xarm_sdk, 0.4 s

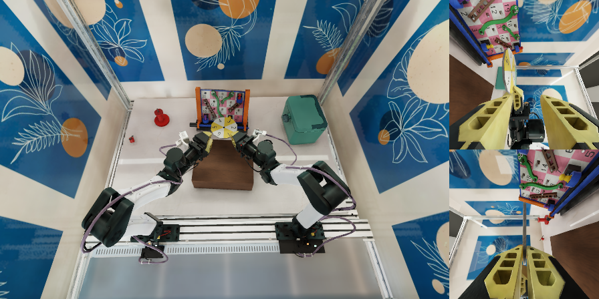R 364 -31 205, 75 66 -3, -3 -2 -100, 4. L 328 66 244, 77 -64 0, 0 1 100, 41. Camera -146 7 973, 50 0 -87, -2 -100 -1
right.set_servo_cartesian([363.9, -31.0, 205.2, -91.8, 0.2, -48.4])
right.set_gripper_position(38)
left.set_servo_cartesian([327.9, 65.6, 243.9, 89.8, 0.3, 50.0])
left.set_gripper_position(376)

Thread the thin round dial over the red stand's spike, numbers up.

right.set_servo_cartesian([363.9, -30.6, 204.7, -91.9, 0.2, -48.3])
right.set_gripper_position(0)
left.set_servo_cartesian([341.7, 58.6, 236.0, 86.9, 0.4, 49.9])
left.set_gripper_position(371)
